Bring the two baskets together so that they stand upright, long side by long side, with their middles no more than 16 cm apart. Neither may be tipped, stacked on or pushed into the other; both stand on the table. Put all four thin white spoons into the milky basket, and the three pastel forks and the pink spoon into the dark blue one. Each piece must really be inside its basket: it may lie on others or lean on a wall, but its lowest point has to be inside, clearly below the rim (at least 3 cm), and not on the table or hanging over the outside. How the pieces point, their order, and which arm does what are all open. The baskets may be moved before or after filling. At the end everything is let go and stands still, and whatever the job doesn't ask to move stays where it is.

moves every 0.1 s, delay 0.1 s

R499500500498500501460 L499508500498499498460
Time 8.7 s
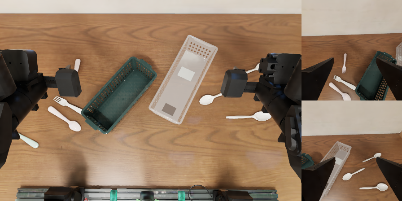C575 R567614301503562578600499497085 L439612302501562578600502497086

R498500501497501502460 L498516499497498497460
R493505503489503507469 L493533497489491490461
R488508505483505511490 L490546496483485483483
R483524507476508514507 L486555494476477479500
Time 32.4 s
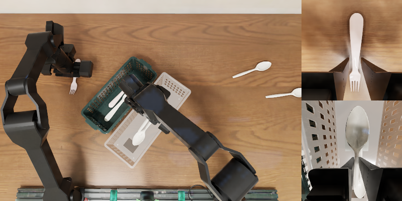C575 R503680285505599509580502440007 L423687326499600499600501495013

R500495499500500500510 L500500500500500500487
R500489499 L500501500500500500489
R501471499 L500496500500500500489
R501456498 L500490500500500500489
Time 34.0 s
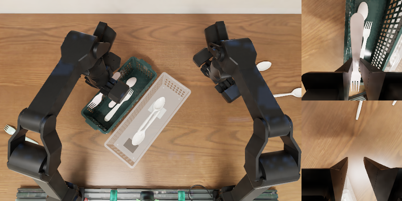C575 R562661312522597512555498416032 L464657300494600494582501443011

R567500534504510496500 L510500493499504500490
R567502534504510495500 L503500498
R561514531504509496500
R556525529504508496500
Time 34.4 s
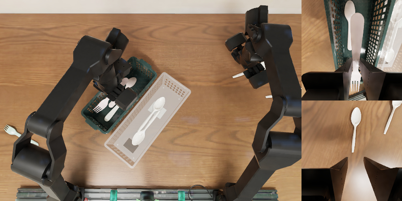C575 R590662325530595513542500409032 L468657297493600493578501438011

R539532520502505498500
R523532512501503499500
R508520506
R503510502
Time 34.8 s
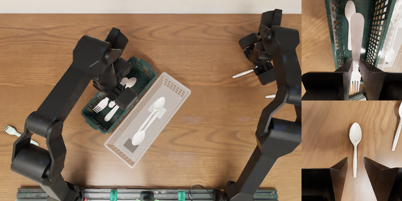C575 R604674331533593513536501407032 L468657298493600493579501438011

R500502500
hold
hold
hold
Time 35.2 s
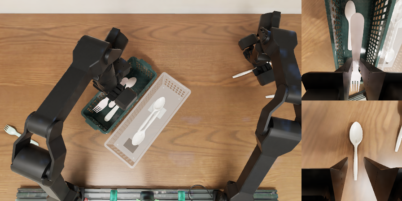C575 R604675331533593513535501406032 L468657298493600493579501438011

R501503500499500501500 L502502501
R502508499498500503500 L505505502
R504517500498500505500 L506518501
R507525501498500507500 L505530501
R506524502498500504500 L501539500
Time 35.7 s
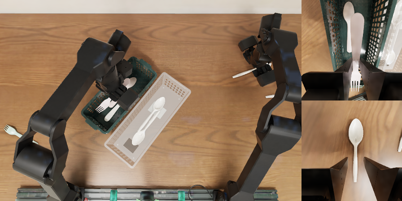C575 R606682331527596511535501406032 L470664298493600493578501438011

R505517502 L499543498
R502509501 L499536497
R500506500 L499527499
R500502501500500500494 L499514499
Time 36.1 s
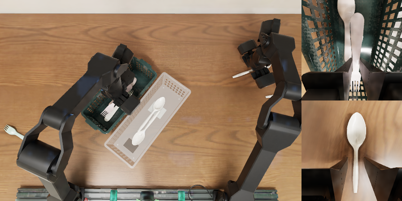C575 R607686332526596510535501406032 L470676298493600494578501438011

R500501500500500500494 L500506499
R500500500500500500471 L500501500500499500514
R500501500500500500477 L500501499500499500511
R500501500500500500488 L500495499500500500510
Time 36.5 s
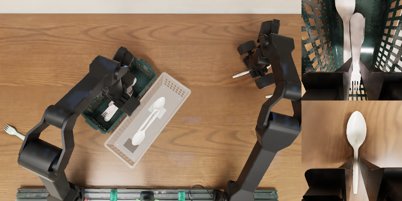C575 R607687331526596510535500406007 L470679297493600493579501438026

R500500500500500500493 L500490499500500500495
R499496499500500501493 L500471501
R499491500500500500493 L499456500
R495471498 L488457496500505499510
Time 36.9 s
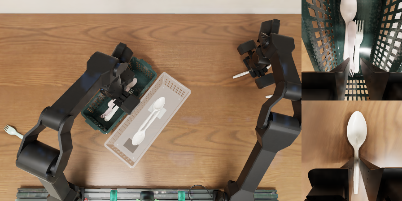C575 R607686331525596510535501406007 L470671298494600494579501438021

R491454495 L477468491500511499510
R479441489500498501493 L456485484500519499505
R468440481499497502493 L442496477500525499500
R452456473498494503493 L433502474500529499500
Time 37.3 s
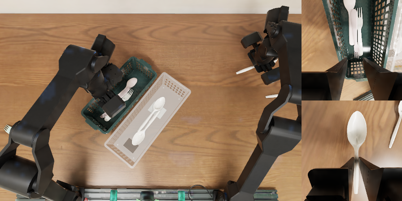C575 R599664328524596510538500407007 L454660292495600494562498422031

R441472467497492503493 L432502473501530499500
R435491464496490503493 L432502473500530499500
R434499464496490504493 L431501473500530500500
R435502464496490504493 L431500473500530500500
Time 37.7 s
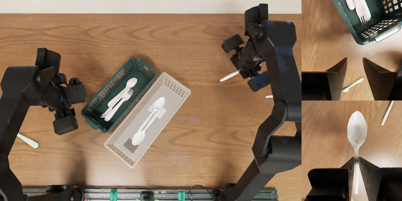C575 R574657315519598508550498413007 L426660283497600497524497403031

R435501464497490504493 L431500473500530500500
R435501463497490504493 L431501473500530499500
R435502463497490504493 L431501473501530499500
R436501463497491504493 L434509474501529500500
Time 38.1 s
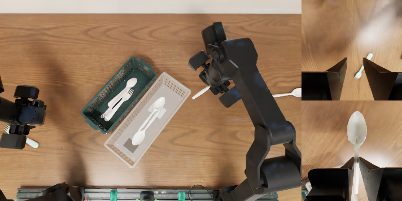C575 R547657301512599507561498421007 L398660273499600499483498401031

R435501463497490505493 L436517476501528500500
R435500464497490505493 L453530483500521500500
R435500464497490504493 L468537489500514500500
R436499464498490504493 L486531496500506500500
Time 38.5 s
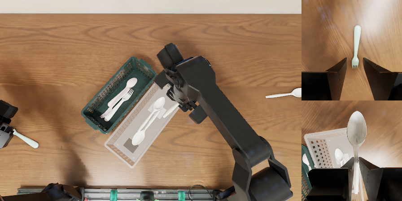C575 R523657289506600505571499429007 L379669266500600500455500411031

R437500464498490505493 L495520498
R448499471498492504493 L500509500
R460499478499495503493 L500503500
R478499489500497502493
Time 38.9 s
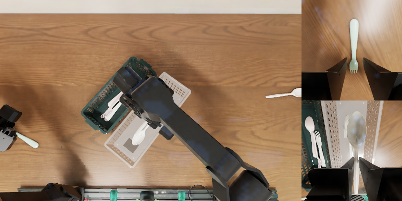C575 R500657277500600503579501439007 L377676266500600501452501412031

R491500495
hold
hold
hold
